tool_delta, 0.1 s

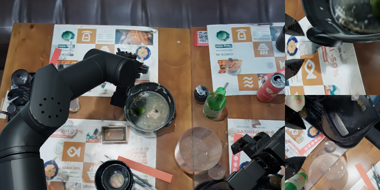R 272 832 118, 1 100 0, -66 0 75, 59. L -23 1028 478, 14 88 45, -96 0 28, 51. Camera 1057, 0 94 34, 100 0 0

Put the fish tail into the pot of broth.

R500500500500500500501 L503501513500500500501
